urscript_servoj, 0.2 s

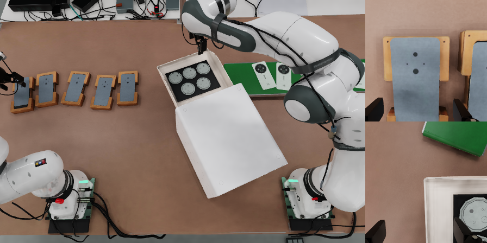R joints 41 40 -2 -62 2 101 107, 570 -46 263, 0 -1 -100, -93 -38 0, 89. L joints 23 25 11 -117 -8 141 30, 484 872 76, 0 -2 -100, 18 -98 2, 88. Camera -76 3 1047, 35 2 -94, -1 -100 -2
servoj([0.7199, 0.6906, -0.0373, -1.0838, 0.0285, 1.7710, 1.8667]) # right
rq_move(2) # right
servoj([0.4064, 0.4395, 0.1997, -2.0429, -0.1418, 2.4658, 0.5297]) # left
rq_move(3) # left

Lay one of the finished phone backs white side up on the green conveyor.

servoj([0.7125, 0.6316, -0.0281, -1.1544, 0.0494, 1.8353, 1.8204]) # right
rq_move(0) # right
servoj([0.4083, 0.5091, 0.1986, -2.0384, -0.1459, 2.5393, 0.5258]) # left
rq_move(0) # left
